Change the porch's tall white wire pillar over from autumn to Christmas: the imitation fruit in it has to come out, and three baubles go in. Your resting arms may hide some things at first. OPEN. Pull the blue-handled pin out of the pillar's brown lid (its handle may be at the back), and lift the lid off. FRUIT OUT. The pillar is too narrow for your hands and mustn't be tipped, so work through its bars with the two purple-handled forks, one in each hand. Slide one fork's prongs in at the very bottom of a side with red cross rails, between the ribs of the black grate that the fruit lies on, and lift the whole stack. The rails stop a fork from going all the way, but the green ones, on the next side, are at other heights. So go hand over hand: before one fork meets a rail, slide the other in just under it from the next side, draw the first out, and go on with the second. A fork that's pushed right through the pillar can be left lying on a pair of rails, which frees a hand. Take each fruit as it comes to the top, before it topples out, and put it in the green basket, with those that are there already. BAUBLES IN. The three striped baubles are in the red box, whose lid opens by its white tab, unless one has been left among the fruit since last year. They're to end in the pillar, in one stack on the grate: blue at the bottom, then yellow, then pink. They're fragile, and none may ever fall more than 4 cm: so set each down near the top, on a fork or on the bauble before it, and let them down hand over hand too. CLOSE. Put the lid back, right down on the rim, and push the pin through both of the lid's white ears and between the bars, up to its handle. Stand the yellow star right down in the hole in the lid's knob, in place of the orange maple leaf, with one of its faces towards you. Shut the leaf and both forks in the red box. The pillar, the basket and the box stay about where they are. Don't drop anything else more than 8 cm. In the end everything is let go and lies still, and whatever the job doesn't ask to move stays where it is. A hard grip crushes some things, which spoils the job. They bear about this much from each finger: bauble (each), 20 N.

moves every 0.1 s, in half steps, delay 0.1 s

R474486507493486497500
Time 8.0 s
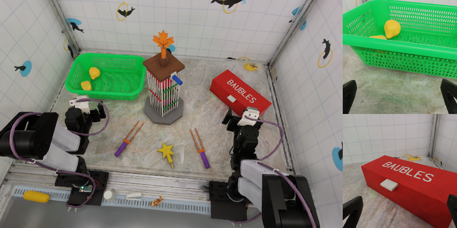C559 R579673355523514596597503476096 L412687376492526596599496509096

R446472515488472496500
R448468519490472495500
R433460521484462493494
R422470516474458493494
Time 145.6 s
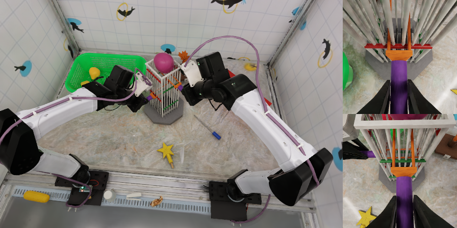C559 R517641357457574552577500564017 L478669367552574543563500423018

R500490504
R499486506496500498490
R499490506
R498498504493500497490
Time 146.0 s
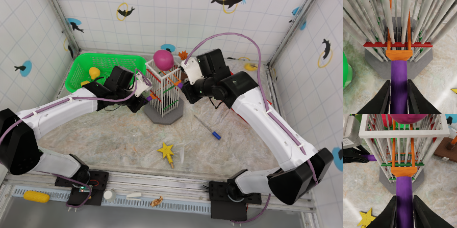C559 R516638357456573553577500564017 L478669367552574543563500423018

R499504503493500497490
R499506503492500495490
R501508502492500495490
R501508502492500495490
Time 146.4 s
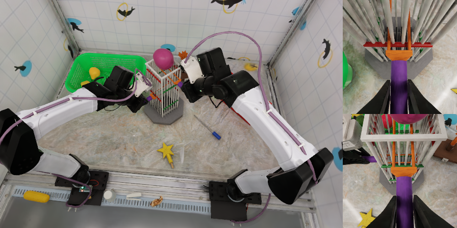C559 R516638357456573553577500564017 L478669367552574543563500423018

R501506502493500497490
R501506502493500497490
hold
hold
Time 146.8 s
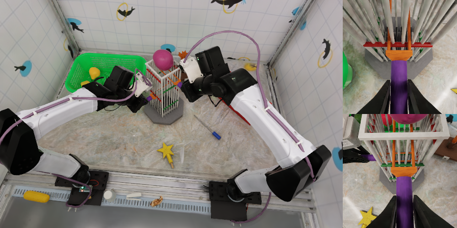C559 R516638358457575551577500564017 L478669367552574543563500423018

hold
hold
hold
hold
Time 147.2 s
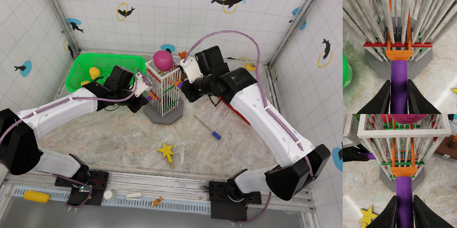C559 R516639357458576550577500564017 L478669367552574542563500423018

L499502498500502500524
L497502499500502500524
L498502501500502500519
hold
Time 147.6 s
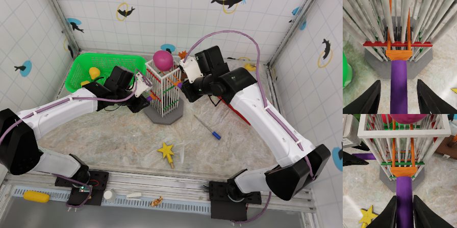C559 R516639357458576550577500564017 L478669367552574542563500423040

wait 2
L485490483495502503500
L472482466490502506500
L459460453488502507509
L449430449490500506509
L448390455495496503536
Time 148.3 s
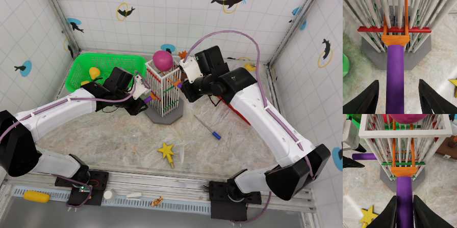C559 R516639357457576550576501565017 L474670363548579538563499423046

L446370459497492502532
L456362464498490501532
L462364470497486502517
L480366484498484501509
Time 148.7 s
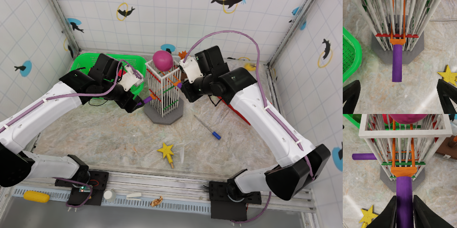C559 R516639357457576550576501565017 L470653360549578540565499424087

L497368495498482501500
L520390513497484502500
L539406520497486502500
L541434524498488501500
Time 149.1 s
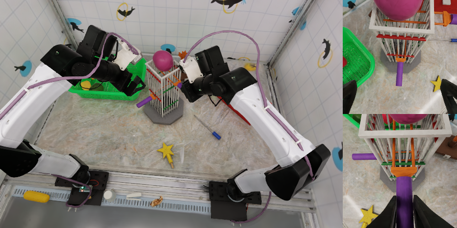C559 R516639357457576550576501565017 L472629362549573547569500427095

L535452523500490500500
L516472511498492501500
L514478510498492501500
L515478509498492501500
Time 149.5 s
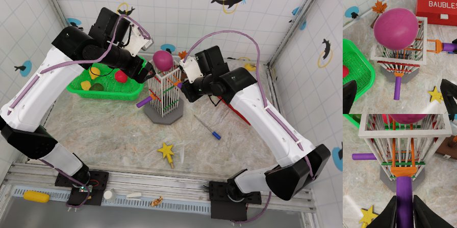C559 R516639357457576550576501565017 L481620368548573549571501429095

L522476512500492500500
L522478512498492501500
L510484505498494501500
L507484503498494501500
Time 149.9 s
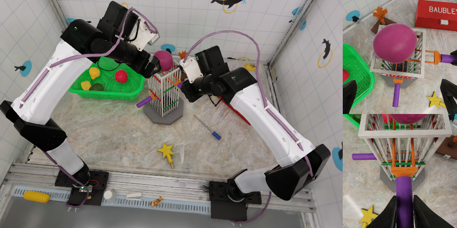C559 R516639357457576550576501565017 L486618372548572550572501430095

L502486499
L506482501501496497500
L507484500
L507484500
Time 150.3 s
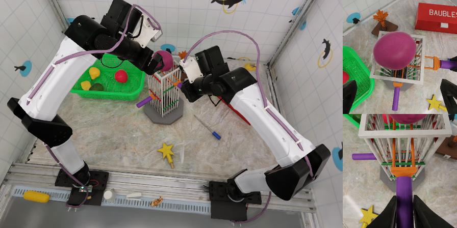C559 R516639357457576550576501565017 L487617373548572550572501431095

L511482503502498499500
L506486499
L501490494
L496492493
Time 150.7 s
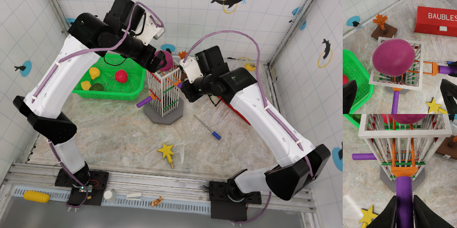C559 R516639357457576550576501565017 L489616375548571551572501431095

L496492493
L496492493
L496492493
L494492494
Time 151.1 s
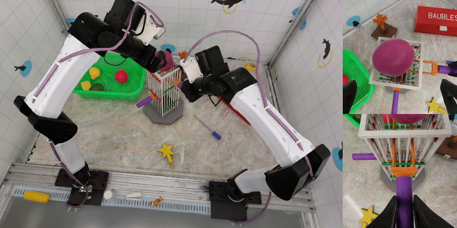C559 R516639357457576550576501565017 L490615374548572551572501431095

L495496496
hold
hold
hold
